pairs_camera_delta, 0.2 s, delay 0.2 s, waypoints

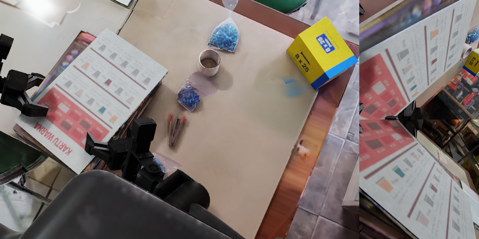R -187 28 882, -56 -55 62, 78 -9 61, 107. L -325 -52 898, 86 25 44, 19 64 -74, 107. Camera 934, 0 -23 -97

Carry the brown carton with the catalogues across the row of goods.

R: position x=-25 y=-26 z=-77 rotation rx=+1.4 ry=-2.5 rz=-0.1 | L: position x=+25 y=-3 z=-64 rotation rx=-1.2 ry=+3.3 rz=+1.2
